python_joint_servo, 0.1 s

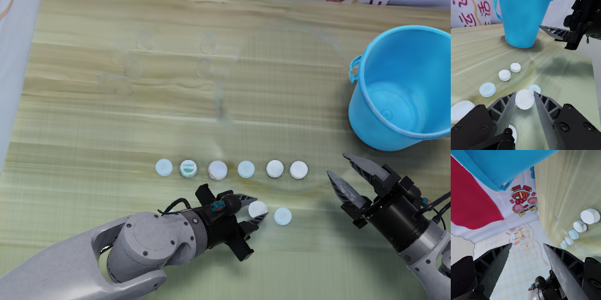R joints -86 -11 22 -108 151 13 49, 319 -172 155, 72 70 -5, -28 23 -93, 53. L joints 80 -41 -25 -118 -43 24 7, 264 -43 56, 36 -70 -61, -81 -56 17, 31. Camera 139 17 862, 28 0 -96, 1 -100 1
right.servo_j([-1.509, -0.192, 0.377, -1.879, 2.644, 0.231, 0.847])
right.gripper.move(0.053)
left.servo_j([1.390, -0.714, -0.429, -2.066, -0.759, 0.419, 0.124])
left.gripper.move(0.031)

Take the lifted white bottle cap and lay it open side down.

right.gripper.move(0.054)
left.servo_j([1.367, -0.785, -0.421, -2.095, -0.791, 0.634, 0.251])
left.gripper.move(0.000)
